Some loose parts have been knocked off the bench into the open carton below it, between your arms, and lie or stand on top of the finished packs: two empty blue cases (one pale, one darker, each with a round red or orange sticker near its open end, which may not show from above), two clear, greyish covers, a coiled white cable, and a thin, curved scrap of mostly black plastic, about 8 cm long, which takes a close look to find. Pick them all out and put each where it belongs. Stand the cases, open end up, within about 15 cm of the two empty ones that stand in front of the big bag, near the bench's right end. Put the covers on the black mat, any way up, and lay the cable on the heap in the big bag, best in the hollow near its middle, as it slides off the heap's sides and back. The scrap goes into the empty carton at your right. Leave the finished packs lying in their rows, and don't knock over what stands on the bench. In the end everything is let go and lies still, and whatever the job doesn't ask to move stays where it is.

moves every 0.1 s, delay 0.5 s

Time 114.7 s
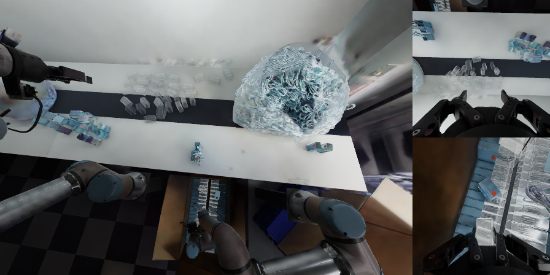C571 R467806165498599514599500516042 L380585344506588547400502509088

hold
R501498501500501500490
R503488504499505500490
R507472509498511501490
R512452514497517501490
R518433521496524502490
R527417526495530503490
R538403530495536503490
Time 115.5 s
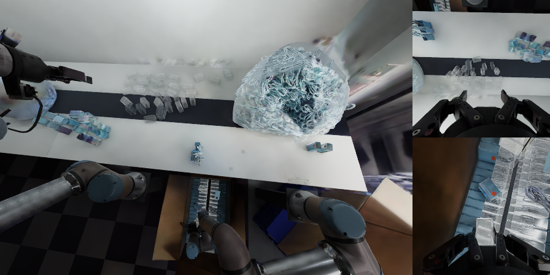C571 R467805165497599514599500516042 L380585344506588547400502509088

R550394533494540503490
R562390535494542502490
R551415527495533502490
R559416526495533501490
R566419525495533501490
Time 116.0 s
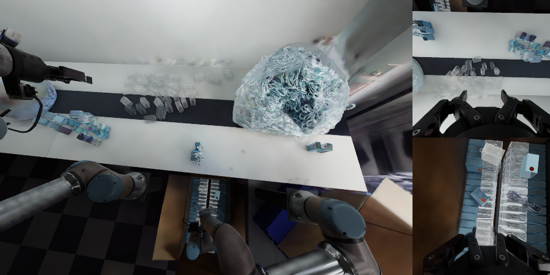C571 R471790170499599511600502497042 L380585344506588547400502509088

R575418524495535501490
R579421523495535501490
R577430519496532501490
R568443515497527501490
R552458511498520500490
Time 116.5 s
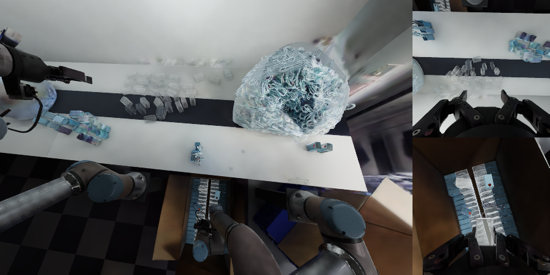C571 R487761179500600506591503459042 L380585344506588547400502509088

R535473507498513500490
R520485504499508500490
R511492502499504500490
R505496501
R502498501
